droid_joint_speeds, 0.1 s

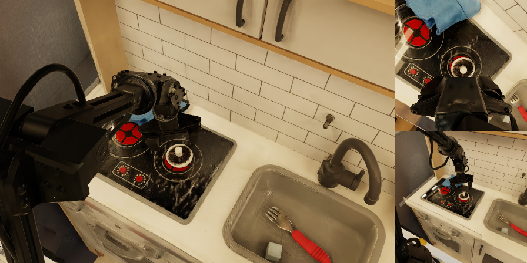R joints 11 19 21 1 43 -28, 331 60 149, 13 1 -99, 63 -77 8, 56. Camera 29 -168 729, 48 29 -83, 51 -86 0

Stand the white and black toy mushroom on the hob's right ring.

[0.00, 0.00, 0.01, 0.00, -0.01, 0.00, 0.00]
